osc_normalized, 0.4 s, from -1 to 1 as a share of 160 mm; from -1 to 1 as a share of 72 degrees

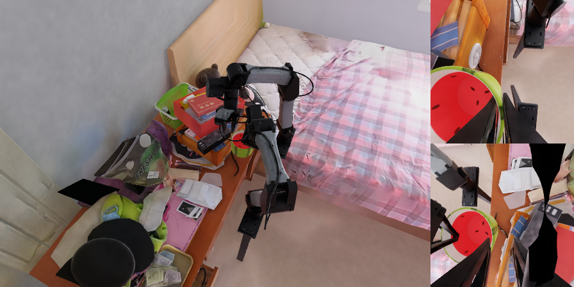R 218 34 261, -15 44 -89, 99 7 -13, 33. L 103 22 212, 10 -39 -91, -99 -8 -7, 9. Camera -33 707 1128, 25 -54 -80, -91 -42 0

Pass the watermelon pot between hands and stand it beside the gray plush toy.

[-0.100, 0.016, -0.141, -0.017, 0.006, 0.005, 0.35, 0.000, 0.000, 0.000, 0.000, 0.000, 0.000, 1.00]
